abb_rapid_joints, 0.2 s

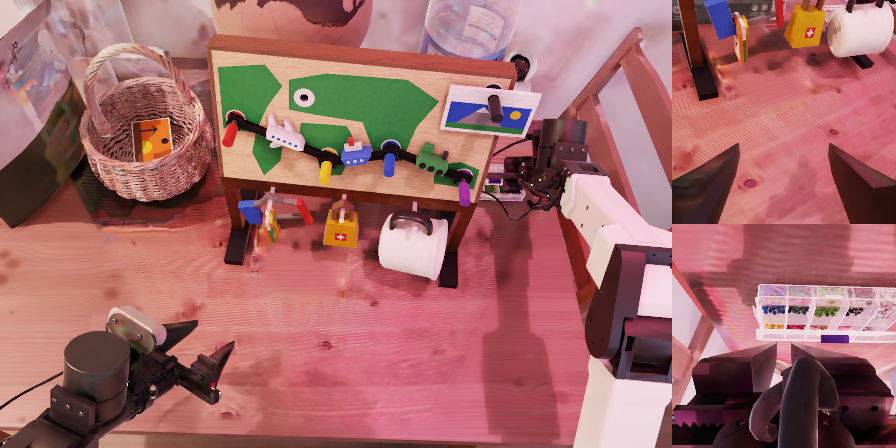R joints -5 132 102 -20 -3 -4, 591 -343 52, 63 0 -77, -1 100 -1, 12. L joints -24 52 21 0 14 -6, 259 146 130, 66 -55 -51, -52 -83 22, 64. Camera 0 4 849, 52 -3 -85, -1 -100 3
T_ROB_R: MoveAbsJ [-5.0,132.3,102.1,-19.5,-2.7,-4.3], vmax, fine, tool0;
T_ROB_R: g_MoveTo 12.2;
T_ROB_L: MoveAbsJ [-23.6,52.0,21.0,0.5,13.7,-5.9], vmax, fine, tool0;
T_ROB_L: g_MoveTo 63.9;

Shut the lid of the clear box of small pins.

T_ROB_R: MoveAbsJ [-5.2,132.9,102.4,-21.1,-2.7,-4.4], vmax, fine, tool0;
T_ROB_R: g_MoveTo 13.8;
T_ROB_L: g_MoveTo 64.9;
